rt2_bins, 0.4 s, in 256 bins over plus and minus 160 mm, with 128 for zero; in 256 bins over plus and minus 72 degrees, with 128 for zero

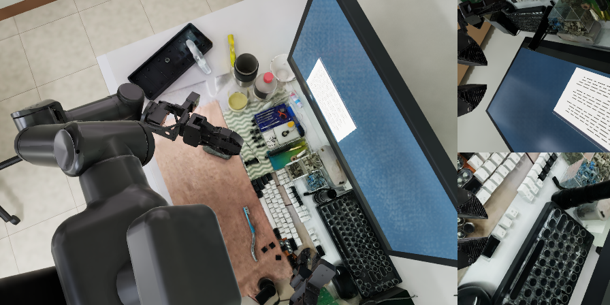R 358 -170 40, 51 35 -79, 57 -82 0, 24. L 255 216 273, 72 -69 -4, 35 31 88, 25. Camera 144 23 1199, 8 20 -98, 92 -40 0

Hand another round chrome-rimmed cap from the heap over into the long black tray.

0 128 128 125 128 128 128 195 128 128 128 128 128 128 193
